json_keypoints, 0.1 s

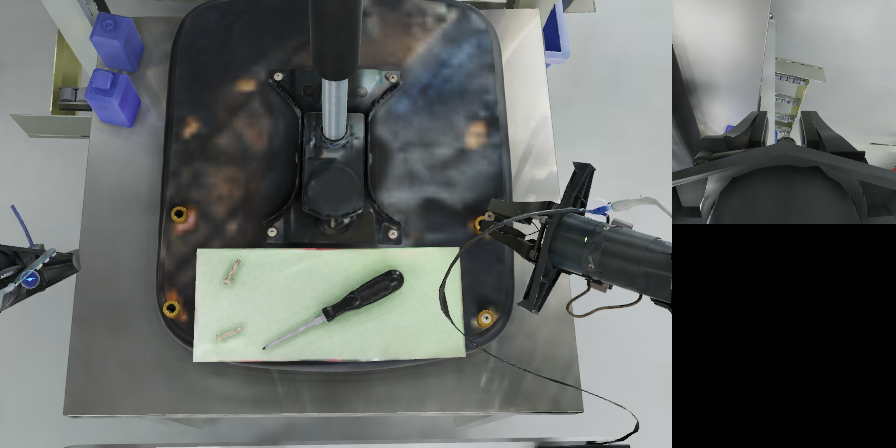R 283 -177 115, 46 72 -53, 89 -39 24, 7. L 243 338 130, 48 9 -87, -18 98 0, 24. Camera 27 3 919, 30 0 -95, -2 -100 0
{"right": {"points": [228.5, -263.0, 178.2, 271.1, -171.8, 111.5, 295.5, -182.6, 118.0]}, "left": {"points": [185.3, 326.7, 234.3, 239.4, 359.2, 129.8, 247.2, 315.8, 129.7]}}

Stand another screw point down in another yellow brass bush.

{"right": {"points": [224.7, -263.3, 182.6, 273.4, -167.6, 127.6, 293.8, -179.9, 129.6]}, "left": {"points": [185.1, 326.7, 234.2, 239.3, 359.5, 129.9, 247.3, 315.7, 129.7]}}
